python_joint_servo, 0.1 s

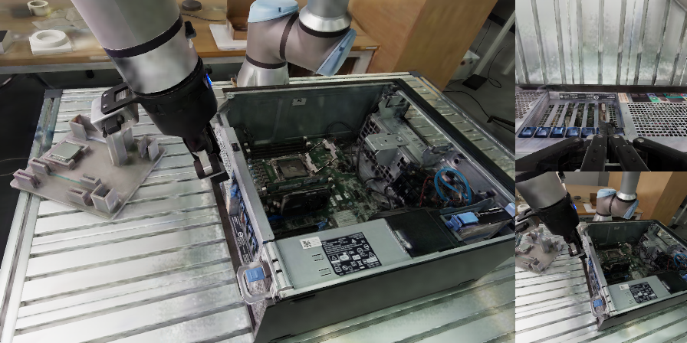R joints 41 -78 101 -97 -77 -139, 456 -232 178, 0 34 -94, -100 0 0, 1. Camera 752 -305 506, -64 28 -72, 29 95 12
arm.servo_j([0.713, -1.368, 1.759, -1.701, -1.352, -2.429])
arm.gripper.move(0.001)

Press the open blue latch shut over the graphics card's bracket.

arm.servo_j([0.715, -1.359, 1.779, -1.727, -1.351, -2.427])
arm.gripper.move(0.000)
